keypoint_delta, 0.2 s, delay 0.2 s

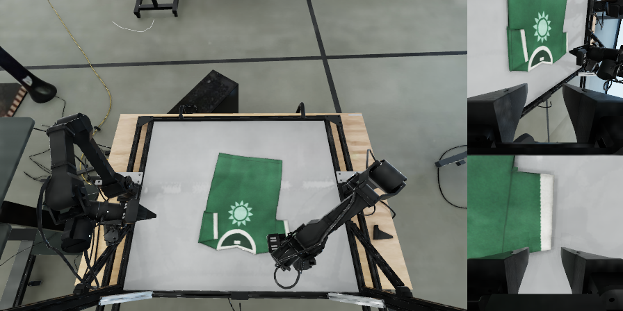R 195 876 49, 1 100 1, 100 -2 8, 37. L -269 685 114, 79 61 1, 61 -79 -4, 38. Camera 915, -2 91 42, 100 2 0

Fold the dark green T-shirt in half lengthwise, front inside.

R500505500492500499508500500 L500500500
